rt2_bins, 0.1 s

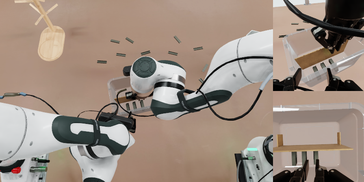R 232 9 107, 8 1 -100, 19 -98 1, 18. L 157 85 129, 77 -19 -61, -25 -97 0, 56. Camera -93 20 1037, 36 1 -93, -1 -100 -1

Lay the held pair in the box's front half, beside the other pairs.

0 127 128 139 128 128 128 93 128 128 128 128 128 128 95
